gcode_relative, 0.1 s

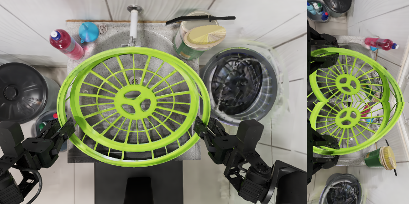R 266 -206 156, 54 26 -80, 8 -96 -26, 18. L 267 213 155, 54 -27 -80, -9 -96 26, 18. Camera 308 -10 853, 2 -6 -100, -1 -100 6

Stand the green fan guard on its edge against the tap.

T1 G91 G1 X11.8 Y-0.3 Z-1.1 A-0.1 B-3.8 C-0.1 S0.0
T2 G91 G1 X12.7 Y-0.1 Z-1.1 A0.0 B-4.1 C0.0 S0.0
